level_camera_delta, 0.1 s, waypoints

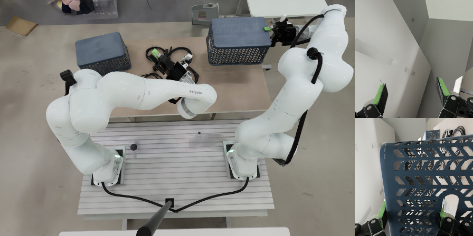R 431 726 755, -100 0 -2, 0 100 -1, 73. L -123 612 546, -70 -49 52, -29 86 42, 82. Camera 988, -2 93 37, 100 2 0

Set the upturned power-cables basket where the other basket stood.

R531538500500493500460 L471511506491491476500
